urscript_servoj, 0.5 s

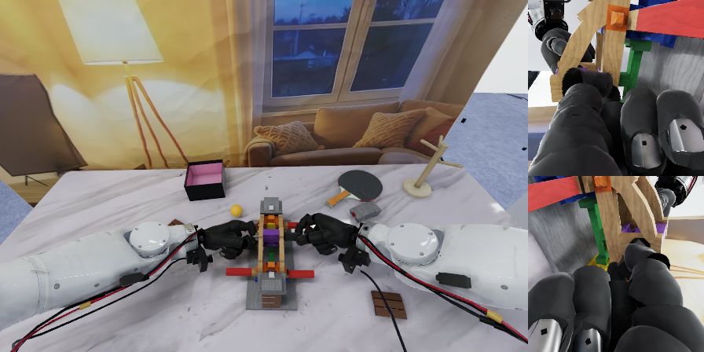R joints -12 -43 -38 -85 73 -21 -3, 463 -85 119, -17 97 -16, -67 1 74, 13, tips -50 -118 188, -40 -138 195, -50 -116 104, -25 -109 113, -14 -106 107. L joints 34 -55 12 -62 -66 -21 -20, 465 19 100, -23 -97 11, 64 -24 -73, 0, tips -9 132 200, -4 126 193, -23 116 122, -2 109 119, 11 106 112. Camera 164 -9 619, 72 1 -69, 0 -100 -2
servoj([-0.2167, -0.7579, -0.6641, -1.4920, 1.2683, -0.3641, -0.0601]) # right
rq_move(221) # right
set_thumb([-0.050, -0.118, 0.188]) # right
set_index([-0.040, -0.138, 0.195]) # right
set_middle([-0.050, -0.116, 0.104]) # right
set_ring([-0.025, -0.109, 0.113]) # right
set_little([-0.014, -0.106, 0.107]) # right
servoj([0.5882, -0.9584, 0.2115, -1.0860, -1.1549, -0.3727, -0.3508]) # left
rq_move(255) # left
set_thumb([-0.009, 0.132, 0.200]) # left
set_index([-0.004, 0.126, 0.193]) # left
set_middle([-0.023, 0.116, 0.122]) # left
set_ring([-0.002, 0.109, 0.119]) # left
set_little([0.011, 0.106, 0.112]) # left

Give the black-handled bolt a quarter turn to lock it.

servoj([-0.1922, -0.7893, -0.5871, -1.3963, 1.5219, -0.0343, 0.2425]) # right
rq_move(255) # right
servoj([0.5884, -0.9584, 0.2119, -1.0868, -1.1543, -0.3725, -0.3509]) # left
set_thumb([-0.010, 0.132, 0.200]) # left
set_little([0.011, 0.106, 0.111]) # left
